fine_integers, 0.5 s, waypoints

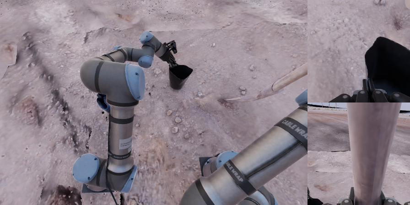R 203 -481 735, 95 -4 -31, -2 -100 8, 34. L 658 -143 185, 3 -63 -78, -100 -5 0, 5. Camera -143 7 1046, 52 1 -86, -2 -100 -2
20279,-48122,73505,24819,517,18021,3390,65799,-14311,18505,18743,-17869,6598,459

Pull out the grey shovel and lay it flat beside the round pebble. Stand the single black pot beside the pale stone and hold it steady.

18730,-53564,74247,23908,-295,15135,0,69312,-18961,18233,17940,-18801,5927,0
